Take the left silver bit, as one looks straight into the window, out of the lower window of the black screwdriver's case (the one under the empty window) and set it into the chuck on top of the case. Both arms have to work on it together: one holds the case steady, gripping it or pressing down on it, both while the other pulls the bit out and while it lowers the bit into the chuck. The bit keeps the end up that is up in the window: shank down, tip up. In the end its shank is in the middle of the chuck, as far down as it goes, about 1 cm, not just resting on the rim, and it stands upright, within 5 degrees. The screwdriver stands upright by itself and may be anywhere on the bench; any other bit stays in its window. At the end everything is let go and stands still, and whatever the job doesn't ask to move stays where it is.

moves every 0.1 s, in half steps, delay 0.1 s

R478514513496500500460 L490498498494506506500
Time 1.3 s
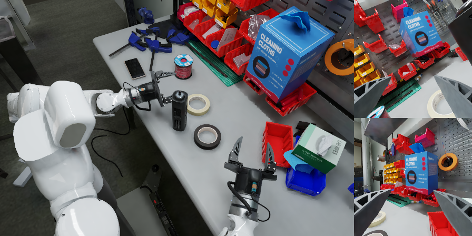C553 R559652343527475593596506473074e496638218 L503669422595484525530553420074e353672392

R453528527490500502460 L480496494486512514500
R453526525492500504460 L482490494490510510500
R455526523492500502466 L482486492492510508500
R449532527490500502478 L478492489488512512500
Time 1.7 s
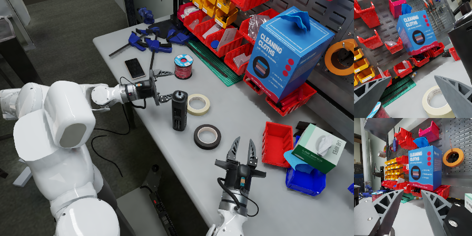C553 R552656347528480594596506473030e496638217 L500669421597492521522548415074e350667392

R447532527492500502492 L480488492490510512500
R447532529492500502500 L480488490492510510500
R443536533490500504500 L478490487490510510500
R437534535492498504500 L478490489488510512500
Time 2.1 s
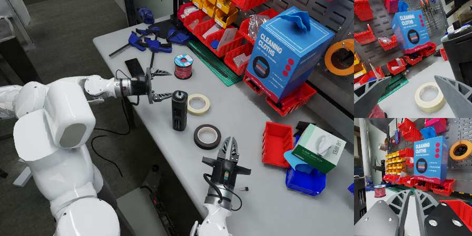C553 R542663353529487595596504471006e496639217 L496668418599502512510541409074e345662390

R437534533492498502500 L480488486488510512500
R439536535492498502500 L480488484490510512500
R437536535492498504500 L480490482490512512500
R457522523 L488492490494506506500
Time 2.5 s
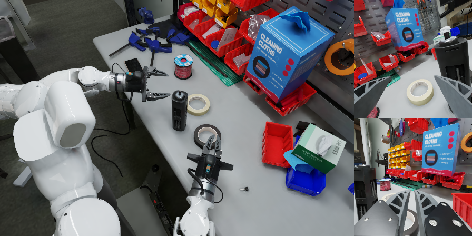C553 R531670359529493595596503471006e497641219 L492666415599512504499533405074e343659388

R457522523496500502500 L490494490494506506500
R451530527492502500500 L488494482490508510500
R433536534492498504500 L487490478490510512500
R457520523496498504500 L492492484494508506500
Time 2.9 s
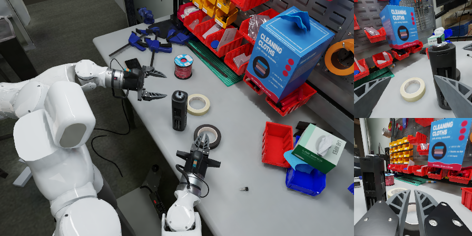C553 R522676364530498595595502470006e500645222 L489665412598518497493526404074e342658388

R457522523494498502500 L496494484494508506500
R451530529492500502500 L494496480490510510500
R435532534492498504500 L495492478488510512500
R435532534492498504500 L497492478488510512500
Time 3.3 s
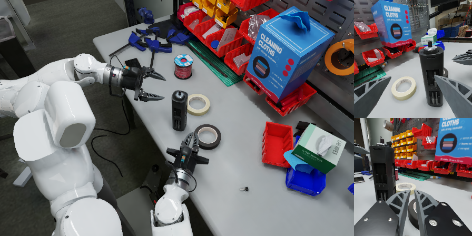C553 R515680368531502595595501469006e502649226 L488664408597523490486520403074e342657389

R439530533492498502500 L499492478490510512500
R447526529494498502500 L500494482492510510500
R464516519 L500496488494506506500
R470514515496498502500 L500498492494504506500
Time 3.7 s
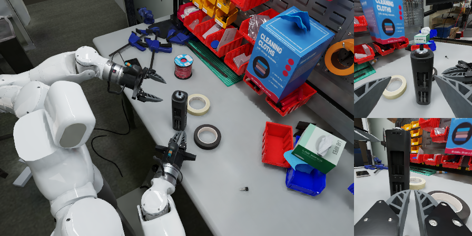C553 R504687374530508595595500470006e505656233 L488663403593530481477509403074e344655394

R474516513 L500496490494506506500
R474510513496500502500 L502496492494506504500
R480510510 L502498494496504504500
R482506510 L500498494496504504500
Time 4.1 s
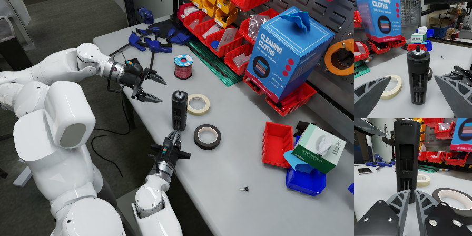C553 R500689377530511595595500469006e506660237 L488663401592532476473504404074e346654397

R484510508496500502500 L500498494
R486510508 L500498496498502502500
R486506508 L500498494496504504500
R488506506 L502498496
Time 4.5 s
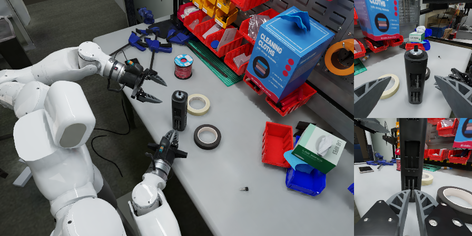C553 R498691378531513594595500469006e507662239 L488663400590533474472502404074e346653398

R492506502
R496502500
hold
hold
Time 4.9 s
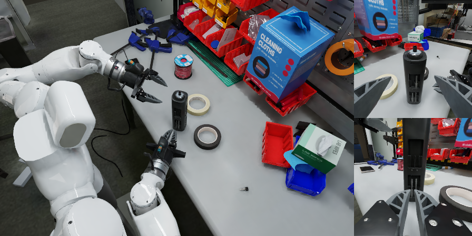C553 R496691379530513594595501469006e507663240 L488663400590534472470500405074e347653399

hold
R502506510498498500500 L524508491
R504508520 L544514481500498500500
R506504518 L534512481
R506500516 L528508481
R506502514 L532504485
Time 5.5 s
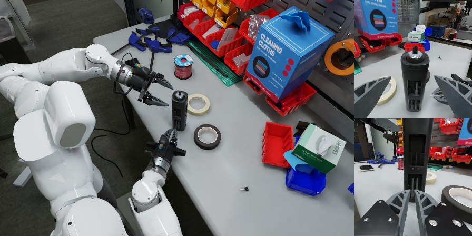C553 R496693381530514594595500470006e508664242 L495665397590534473471500404074e351651405

R506502514 L530504485
R504502512 L522504491
R502500508 L514504494
R502500508 L514502496
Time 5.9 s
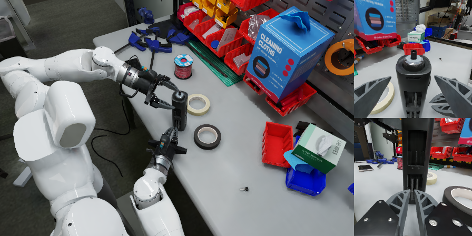C553 R497693383530514594595500470006e508665244 L500665395590534473471500404074e354648410

R504500508 L514500496
R504498510 L514500496
R504498510 L514500496
R504498508 L510500496
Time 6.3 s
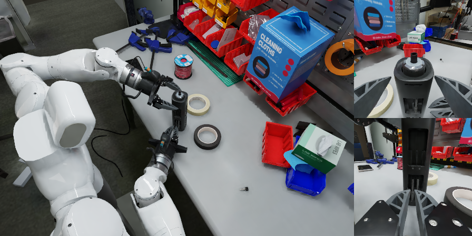C553 R497694385530514594595500470006e508665245 L503666394590534473471500404074e357646413

R504498506 L504498498500498500472
R504498506 L502498500500498500472
R502498504 L500498498500500500484
L500498500500500500489
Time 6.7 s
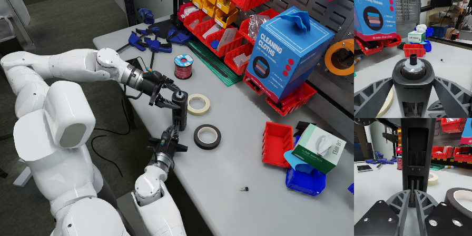C553 R498694386530514594595500470006e509665246 L504666394590534473472500404058e358645414

L500498498500500500489
L500498500500500500489
hold
R504498508
R504500512
R504500512
R502500510
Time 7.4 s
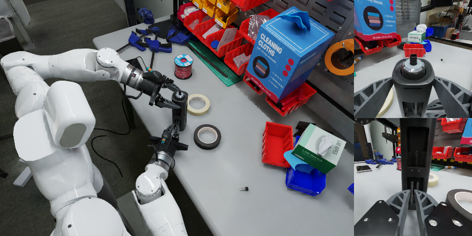C553 R498693387530514594595500470006e509666247 L504666394590535474472500404058e358645414

R504500510
R504500510
R504500508
R502498506
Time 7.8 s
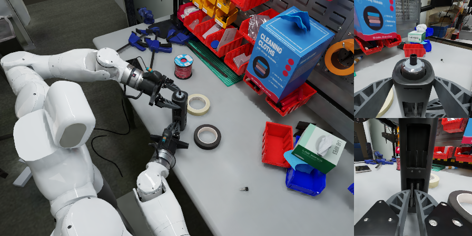C553 R499694389530514594595500470006e509666249 L504666394590535474472500404058e358645414

R500500502
hold
hold
R500500500500498500494
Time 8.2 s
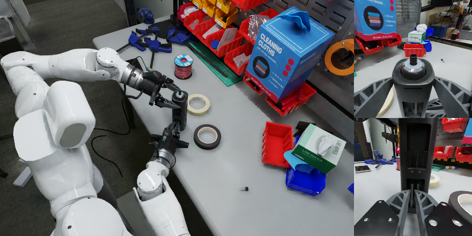C553 R499693390529514594595500470006e509666250 L504666394590535474472500404058e358645414

R500500500500498500494
hold
hold
hold
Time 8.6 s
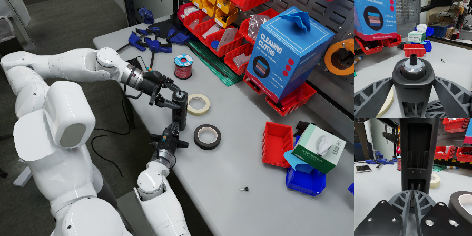C553 R499694390529514595596500471001e509666249 L504666394590535474472500404058e358645414

R500498492
R496498486
R489494472
R485494460
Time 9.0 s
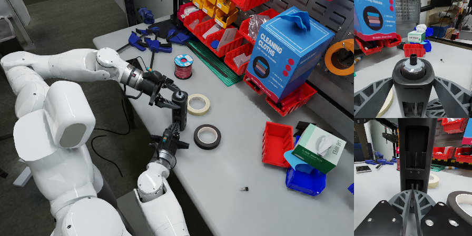C553 R499693388529514595596500471001e509665247 L504666394590535473472500404058e358645414

R487472458500492500500
R491452462500484500500
R505426476500482498500
R516414488500482498500
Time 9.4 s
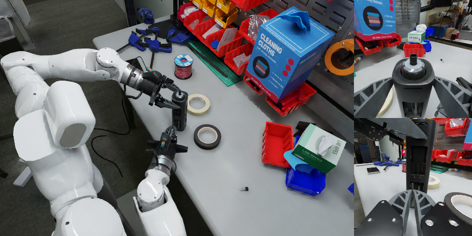C553 R496686381521514597598501479001e508658238 L504666394590535473472500404058e358645414

R518400494500482498500
R518396494500482496500
R518390494502482496500
R520390494502482496500
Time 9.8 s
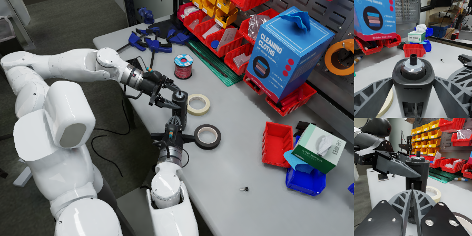C553 R498668380507515599600502492001e507646230 L504666394590535473472500404058e358645414

R520392500502486496500
R520394506502490496500
R513416534502494498500
R511438560
